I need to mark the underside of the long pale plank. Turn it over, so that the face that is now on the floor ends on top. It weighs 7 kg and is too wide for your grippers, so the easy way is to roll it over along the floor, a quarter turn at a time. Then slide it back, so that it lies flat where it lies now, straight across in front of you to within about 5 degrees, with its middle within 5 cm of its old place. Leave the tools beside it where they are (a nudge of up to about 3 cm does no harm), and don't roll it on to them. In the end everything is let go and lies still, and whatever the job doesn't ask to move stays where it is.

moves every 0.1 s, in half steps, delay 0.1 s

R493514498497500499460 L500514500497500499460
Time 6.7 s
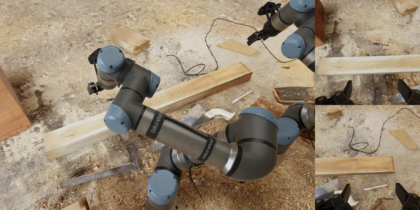C550 R617684501479588544590500543087 L450684423477587544590501544088

R484528497495500498460 L501528502495500498460
R467560493490500495460 L500560504490500495460
R452586492485498493490 L498586507484500491490
R434618488479498489460 L499618509479498489460
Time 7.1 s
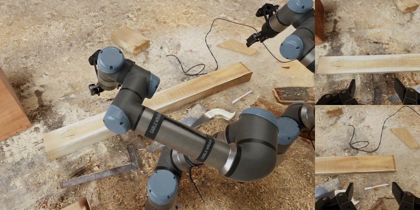C550 R614688501480589541590500543062 L450688423478588542590501544062

R420644487474498488460 L500644511474498486460
R410662482471498485460 L500662513471498485460
R406672482471498485460 L500672513468498484460
R403678480468498484460 L500678513468498484460
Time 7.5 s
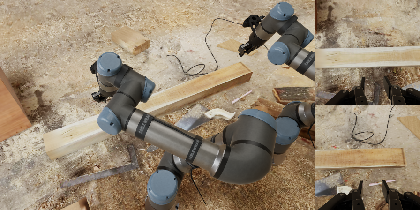C550 R605705499485594531590500544028 L450705425484593532589501545027

R401680479468498484471 L500680513468498484473
R401682479468498484486 L502680512468500484487
R401682479468498484492 L502680512468500482492
R402682478468496484500 L502680512468500482500
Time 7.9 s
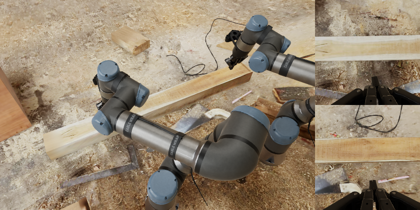C550 R593727497491598518590500544000 L450727426490598519589500545000

R402680478468496484500 L502680512468498482500
R409670478471498485500 L502670510468498484500
R414658481472498487500 L502658510471498485500
R430630483477498489500 L503628508477500489500
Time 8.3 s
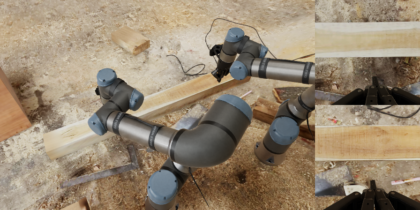C550 R581748495497600506589500546000 L450748428497600506589500546000

R444604487482498492500 L502604506481500490500
R463570492487498494500 L501570504487500494500
R477542496492500496500 L501544504492500496500
R487520499 L503524501
